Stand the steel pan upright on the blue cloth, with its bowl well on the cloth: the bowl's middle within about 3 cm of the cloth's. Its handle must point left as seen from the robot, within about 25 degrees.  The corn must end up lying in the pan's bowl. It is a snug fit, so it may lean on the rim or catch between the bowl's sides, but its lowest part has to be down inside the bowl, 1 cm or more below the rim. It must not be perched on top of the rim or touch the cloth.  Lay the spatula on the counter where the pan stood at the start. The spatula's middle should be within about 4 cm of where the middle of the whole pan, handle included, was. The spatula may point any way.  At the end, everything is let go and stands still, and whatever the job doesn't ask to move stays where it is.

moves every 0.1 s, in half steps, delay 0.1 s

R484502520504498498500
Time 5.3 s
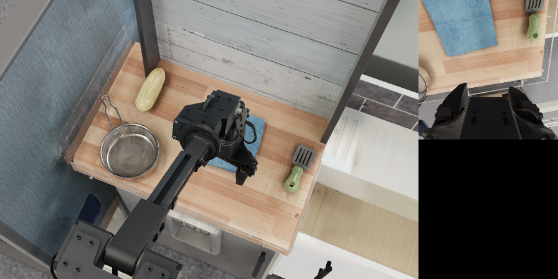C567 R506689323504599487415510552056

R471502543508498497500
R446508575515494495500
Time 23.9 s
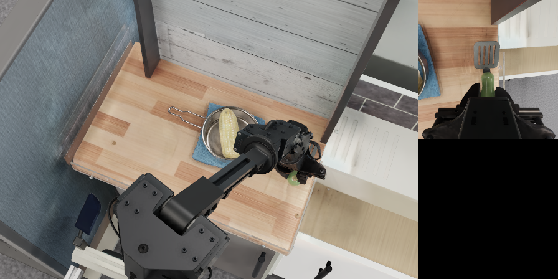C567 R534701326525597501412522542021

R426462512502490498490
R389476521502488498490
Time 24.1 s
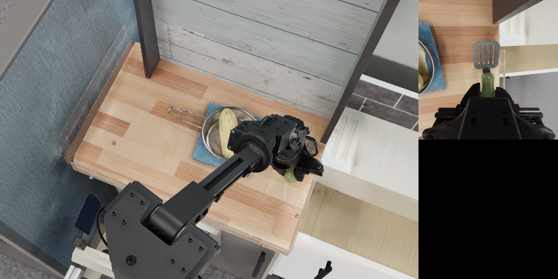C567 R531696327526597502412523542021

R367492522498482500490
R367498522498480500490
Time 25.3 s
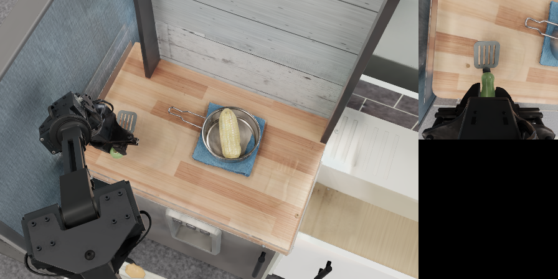C567 R460701338524597507405523520021

R498552500
R502540498
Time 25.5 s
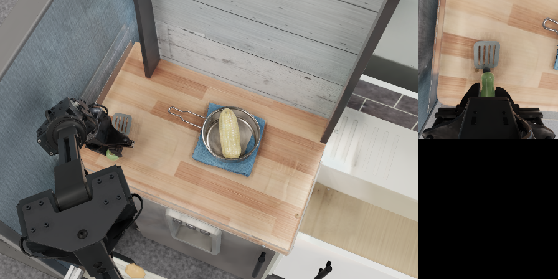C567 R458706339524597508404522519021

R502524496498500498515
R502512496500500498515
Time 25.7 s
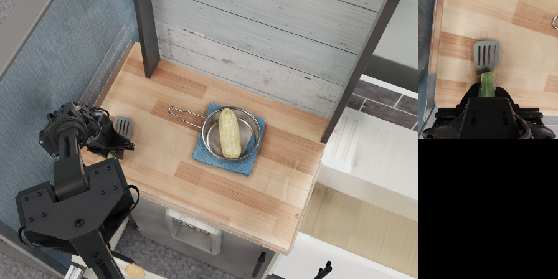C567 R458709339524597507404523519022

R502506498500498498512
R500506496
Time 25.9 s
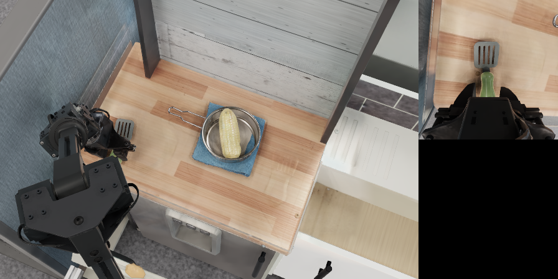C567 R459709339525597507405523520034

R500506496
R500506498
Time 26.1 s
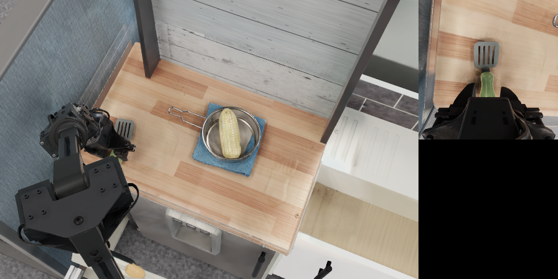C567 R459709339525597507405523520035

R500506498
hold
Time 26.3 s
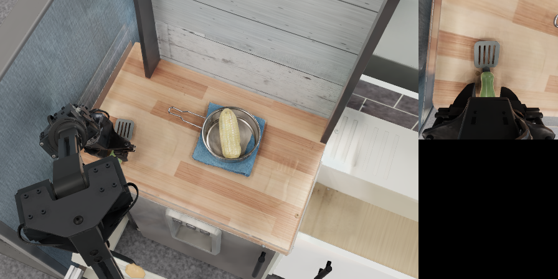C567 R459710339525597508405523519035

hold
hold
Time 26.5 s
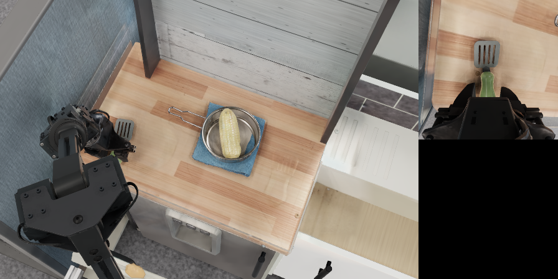C567 R459710339525596508405523519035

hold
R500476500
R500450500
R500428500500502502520
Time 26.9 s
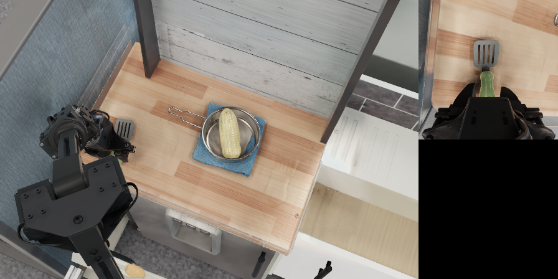C567 R459709338526596507405525518035

R496414504502502502520
R495426506504502502511
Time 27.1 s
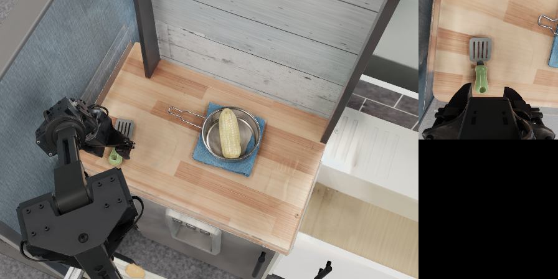C567 R459702337527596506405525518049

R495442506
R496468502
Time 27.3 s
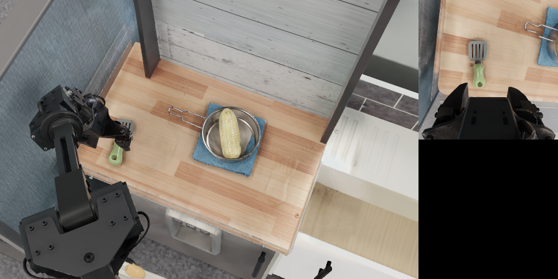C567 R459695338527596507405525519054

R496484502
R498494500
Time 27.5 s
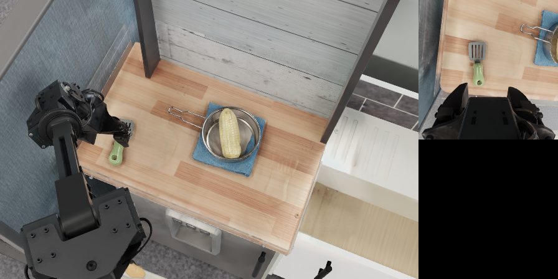C567 R459693338526596508405525519054

R498494500
R498494500
R498494500
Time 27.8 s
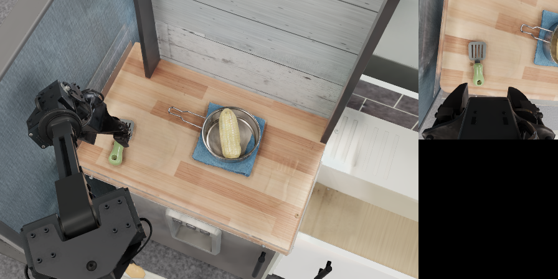C567 R459693338526596507405525519054

R498494500
R500496500
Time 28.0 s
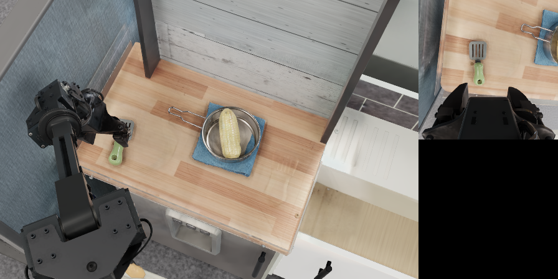C567 R459693338526596507405524519054

hold
hold
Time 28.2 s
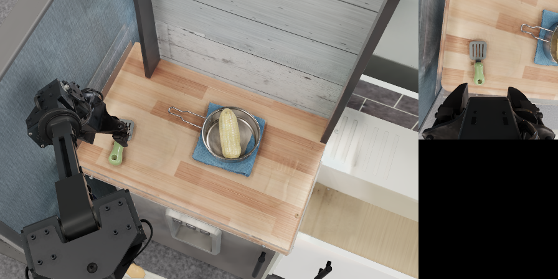C567 R459692338526596507405524519054

hold
hold
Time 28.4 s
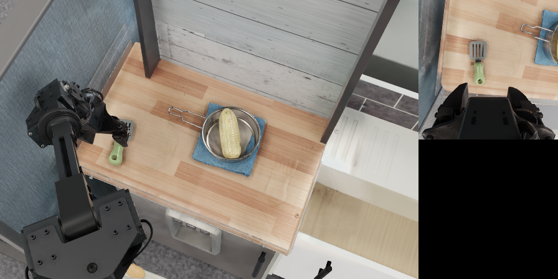C567 R459692338526596507405524519054

hold
hold
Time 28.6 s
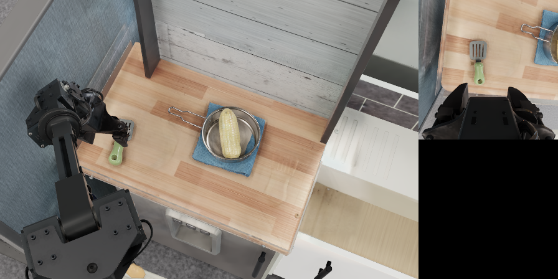C567 R459692338526596507405524519054

hold
hold
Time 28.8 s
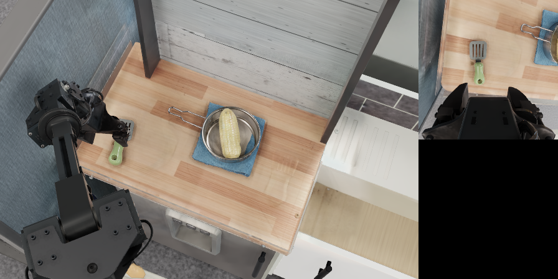C567 R459692338526596507405524519054

hold
hold
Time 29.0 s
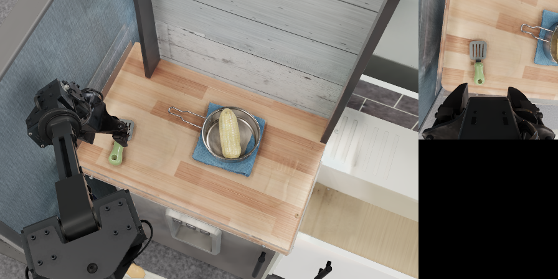C567 R459692338526596507405524519054

hold
hold
